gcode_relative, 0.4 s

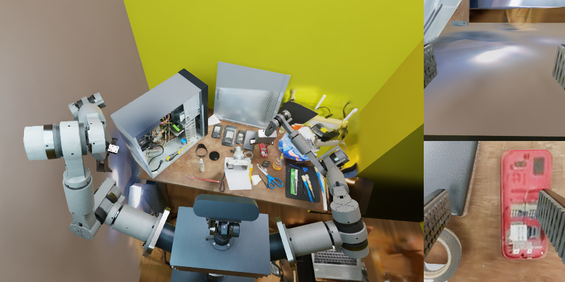R 571 -211 45, 25 2 -97, 8 -100 0, 65. L 238 458 351, 0 0 -100, -100 0 0, 81. Camera -175 27 1210, 54 3 -84, 8 -100 1

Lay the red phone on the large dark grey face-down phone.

T1 G91 G1 X-0.6 Y-19.9 Z-11.7 A-0.2 B0.4 C1.6 S64.0
